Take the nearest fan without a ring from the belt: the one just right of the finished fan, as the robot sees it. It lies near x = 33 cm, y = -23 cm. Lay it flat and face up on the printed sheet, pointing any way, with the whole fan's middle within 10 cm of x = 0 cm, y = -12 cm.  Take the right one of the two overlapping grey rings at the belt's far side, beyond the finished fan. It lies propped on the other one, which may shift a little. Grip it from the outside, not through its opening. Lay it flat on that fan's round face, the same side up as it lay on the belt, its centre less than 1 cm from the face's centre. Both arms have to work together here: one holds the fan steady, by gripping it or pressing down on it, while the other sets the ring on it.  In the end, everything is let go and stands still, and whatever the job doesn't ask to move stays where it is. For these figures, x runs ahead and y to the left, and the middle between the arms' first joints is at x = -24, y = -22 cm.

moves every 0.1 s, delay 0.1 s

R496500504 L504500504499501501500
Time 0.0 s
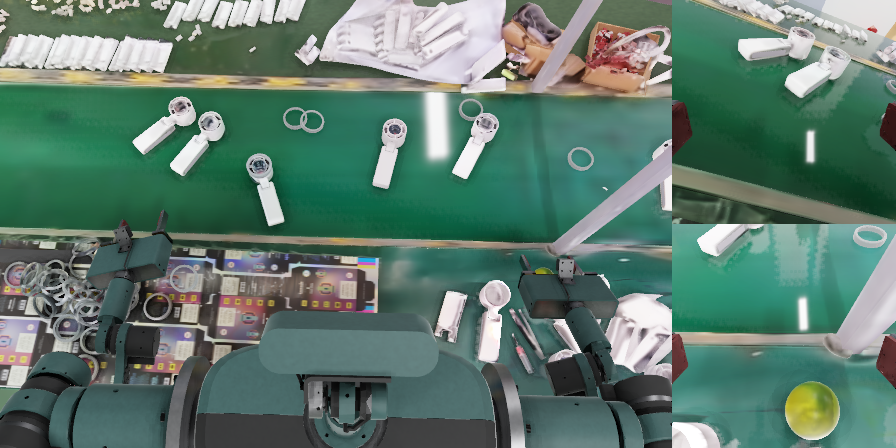C569 R605772337498560580600504499086e615758212 L400773360501537593595472510086e408763222

R489502507499501500500 L510500508499503502500
R488502508e510506517 L512499509499503502500
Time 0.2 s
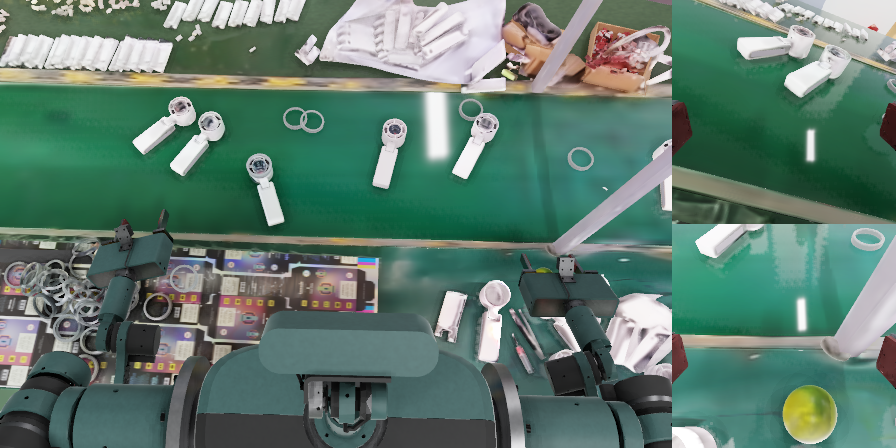C569 R605772338499560580600503499086e615759214 L401774362502538593596472510086e408764223

R487502508e518504518 L512499509499503503500
R488502508499500500500 L512500509499503503500
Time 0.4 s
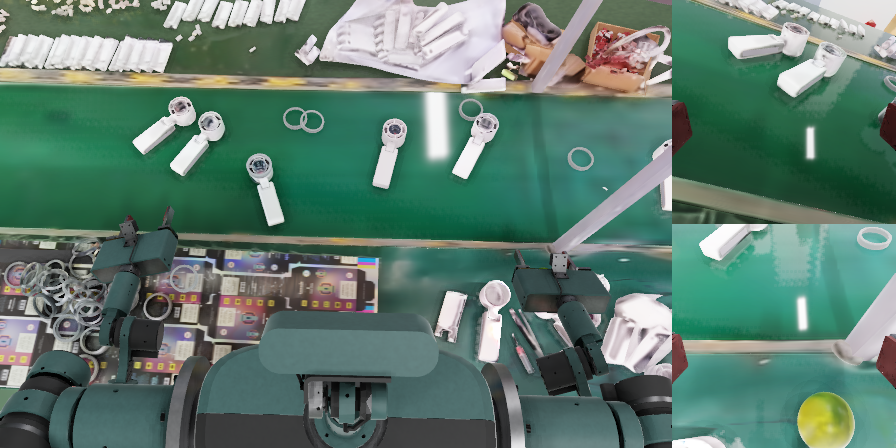C569 R602772340500560580600503498086e616760217 L403774363503539592596474508086e408765226

R487502508 L512500509499503503500
R487501508499501500500e507506520 L511499509499503503500
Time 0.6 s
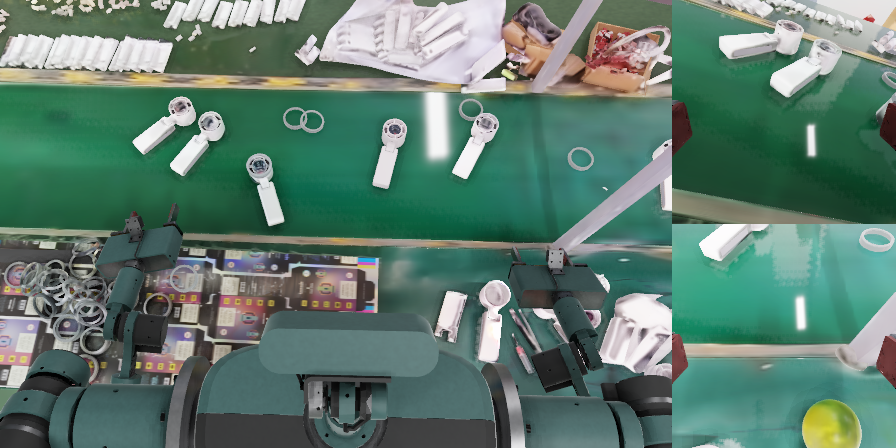C569 R601773342500561579600503497086e618761221 L405774365504540592597476507086e408766229

R489501507e511504520 L510499509499502502500
R490501507499500500494 L510499509499502502500
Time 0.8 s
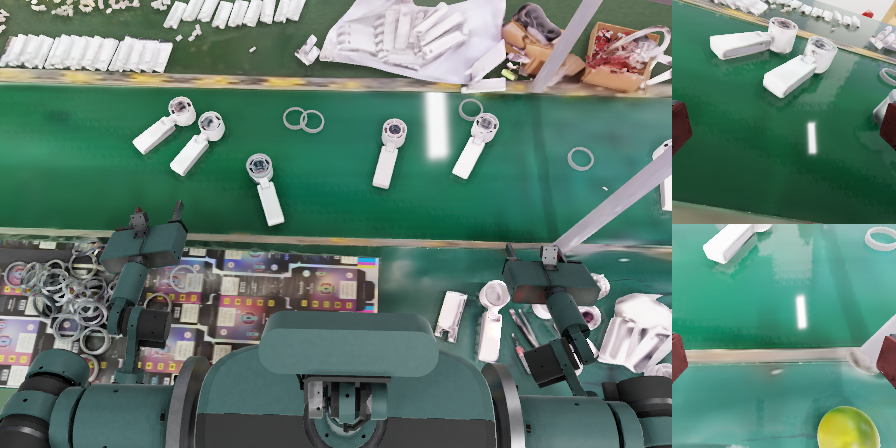C569 R598773344501561579600504496086e618763225 L408774367505541591597477505086e408767231

R488502507499501501494 L511499509499503503500
R487502508 L511500509499503503500
